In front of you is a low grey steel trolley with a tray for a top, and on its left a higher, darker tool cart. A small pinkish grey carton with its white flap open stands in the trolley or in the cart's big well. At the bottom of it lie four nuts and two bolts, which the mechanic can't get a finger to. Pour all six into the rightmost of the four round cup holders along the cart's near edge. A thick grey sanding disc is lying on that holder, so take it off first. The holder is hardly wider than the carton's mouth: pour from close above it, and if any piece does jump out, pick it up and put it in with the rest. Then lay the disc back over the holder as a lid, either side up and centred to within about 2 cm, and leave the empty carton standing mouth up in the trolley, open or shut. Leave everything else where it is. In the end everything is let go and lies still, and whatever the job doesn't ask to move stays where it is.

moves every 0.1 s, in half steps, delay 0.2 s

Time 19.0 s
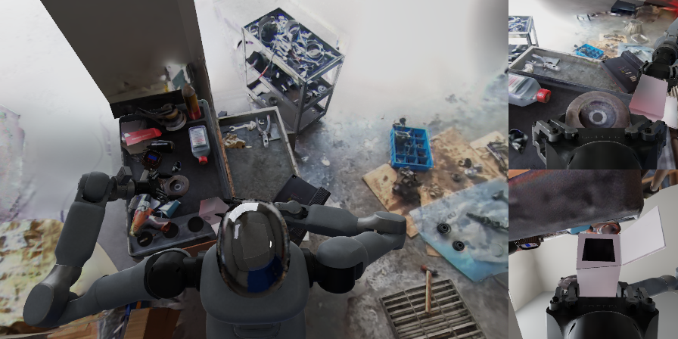C562 R458769354400492505496482402054e616749324 L424759374571563531546492411098e359718262

R506504499504500507490
hold
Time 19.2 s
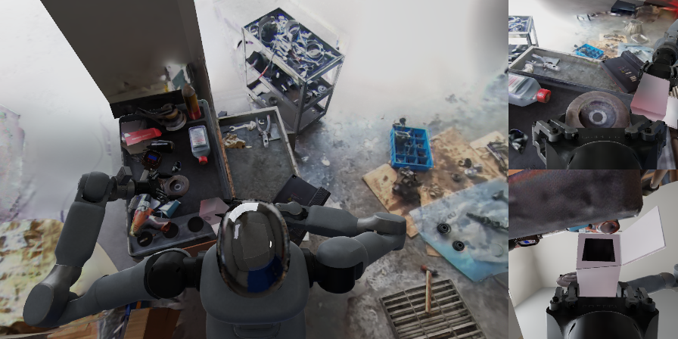C562 R459769354401488505497484401054e616749323 L424759374571563531546492411098e359718262

hold
R497498497
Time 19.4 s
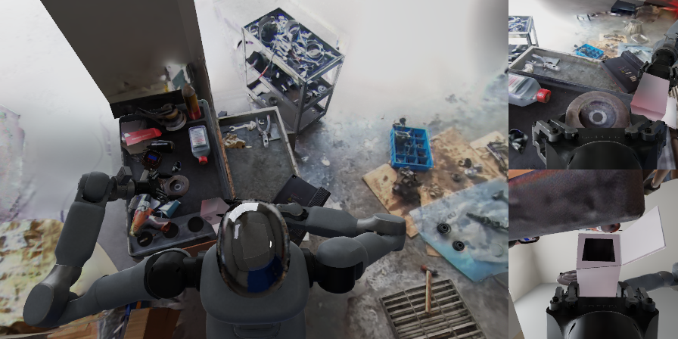C562 R459769354401487505497484401054e616750323 L424759374571563531546492411098e359718262

R497498497
hold
hold
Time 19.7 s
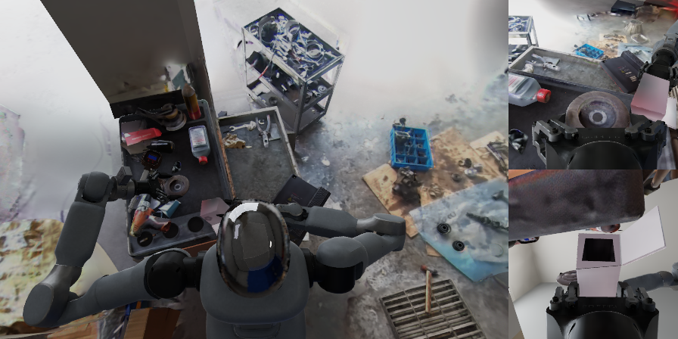C562 R459769354401487505497484401054e616750323 L424759374571563531546492411098e359718262

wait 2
R501490504494502501490
R504480509489504505490
R511468520479506509490
